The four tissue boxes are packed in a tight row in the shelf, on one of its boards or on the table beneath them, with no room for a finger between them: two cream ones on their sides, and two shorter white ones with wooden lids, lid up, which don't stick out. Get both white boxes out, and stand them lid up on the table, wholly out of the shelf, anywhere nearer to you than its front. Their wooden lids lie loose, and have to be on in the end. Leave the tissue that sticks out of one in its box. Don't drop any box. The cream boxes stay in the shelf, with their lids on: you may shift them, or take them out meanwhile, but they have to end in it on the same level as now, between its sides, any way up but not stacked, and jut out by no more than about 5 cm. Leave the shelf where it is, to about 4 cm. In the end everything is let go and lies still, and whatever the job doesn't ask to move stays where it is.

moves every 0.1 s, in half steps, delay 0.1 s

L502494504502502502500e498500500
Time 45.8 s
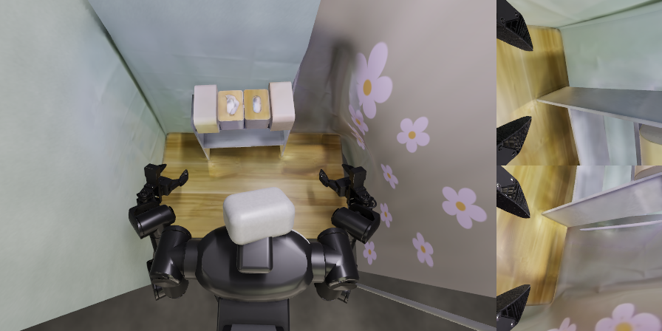C571 R591756337482557580597498523093e575749219 L421760340523559578596499473092e430749222

L509480513506508505500e496500504
L520458526515516511500e493500507
L533438535523524516500e489500511
L545422538528530520500e485500513
L557412537530536524500e482500520
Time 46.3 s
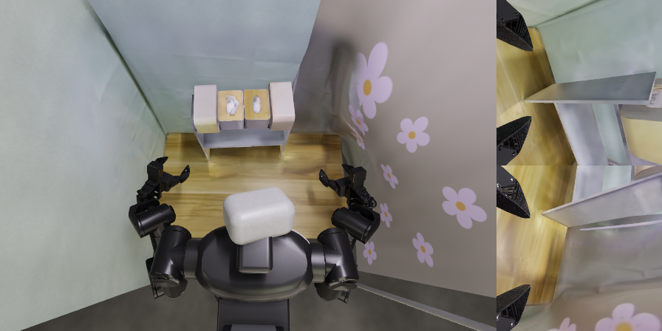C571 R591756337482557580597498523093e575749219 L426750345528551581592511461092e429749223

L571404532535540529500e480500522
L580404522535544533500e480498520
L589410509535546535500e478498522
L592416498535546537500e478498522
L593430484533546539500e478496522
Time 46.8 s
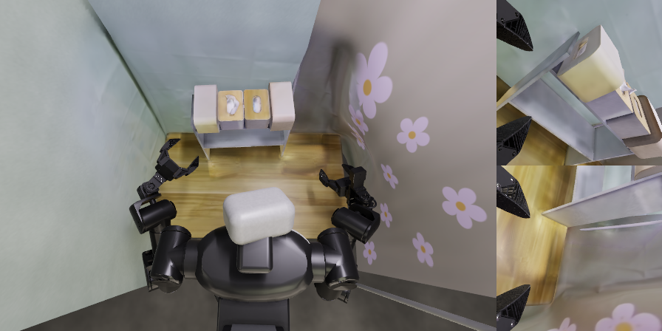C571 R591756337482557580597498523093e575749219 L447725351549536579560552439092e423748228

L590442477531544540500e478496522
L582458469529542538500e480496520
L571470466525538536500e482496520
L558482467521530532500e483496517
L546488472518524529500e487496515
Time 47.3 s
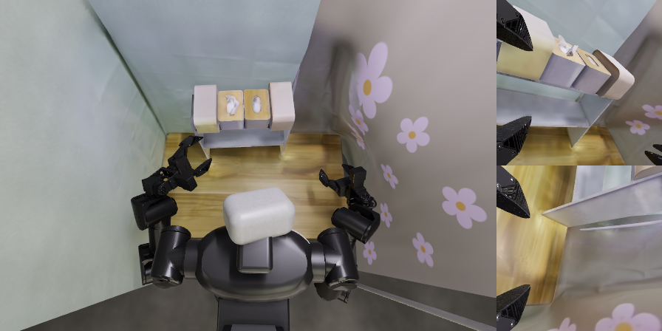C571 R591756337482557580597498523093e575749219 L467716343563537568516580442092e419748233

L534494477514520521500e491498511
L519496486507512511500e495498508
L508498495502504504500e496500504
hold
hold
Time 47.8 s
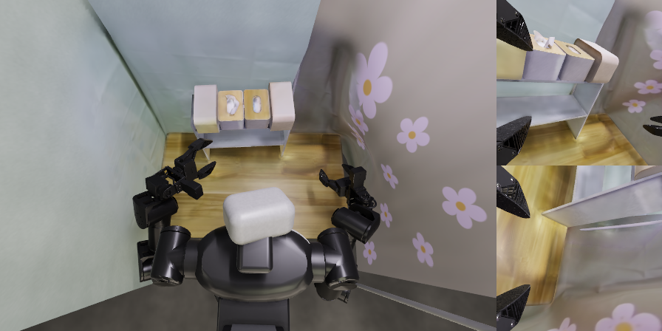C571 R591756337482557580597498523093e575749219 L471715340565540565503584446092e417747235

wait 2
L516502525500498504500
L530504552500494506500
L539504555
L542504553500498502500
L541506559498494504500
